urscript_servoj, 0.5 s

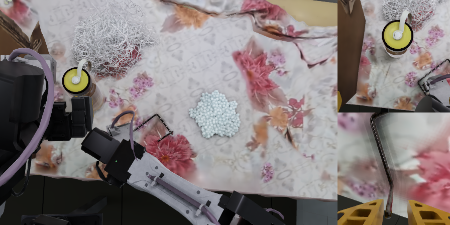R joints 58 104 69 -55 0 41, 171 45 50, 0 1 -100, 30 -95 -1, 20. L joints -16 77 99 -85 -6 -14, 271 173 321, 48 -1 -88, 1 -100 2, 94. Camera 155 3 851, 19 -7 -98, -2 -100 7
servoj([1.0106, 1.8139, 1.2096, -0.9531, 0.0072, 0.7120]) # right
rq_move(201) # right
servoj([-0.2761, 1.3437, 1.7351, -1.4760, -0.1122, -0.2519]) # left
rq_move(0) # left

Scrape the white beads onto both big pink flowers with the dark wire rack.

servoj([1.0087, 1.8018, 1.2484, -1.0009, 0.0044, 0.7208]) # right
rq_move(255) # right
